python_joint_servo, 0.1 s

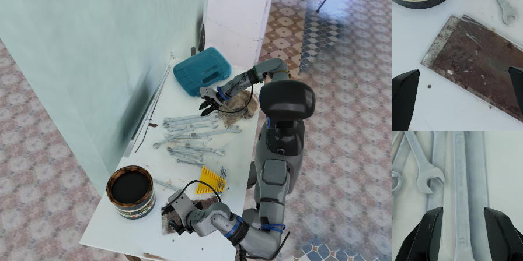R joints -28 -90 49 -12 86 13 5, 298 -240 59, 66 29 -69, 39 -92 -1, 33. L joints 4 83 34 -22 -47 71 -50, 250 253 130, 50 -36 -79, -57 -82 1, 70. Camera 121 562 980, 15 -59 -79, -97 -24 0
right.servo_j([-0.496, -1.571, 0.849, -0.207, 1.495, 0.227, 0.087])
right.gripper.move(0.033)
left.servo_j([0.066, 1.452, 0.586, -0.387, -0.817, 1.238, -0.872])
left.gripper.move(0.070)

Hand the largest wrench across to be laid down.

right.servo_j([-0.503, -1.535, 0.864, -0.182, 1.460, 0.239, 0.088])
right.gripper.move(0.032)
left.servo_j([-0.169, 1.613, 0.228, -0.250, -0.922, 1.142, -0.821])
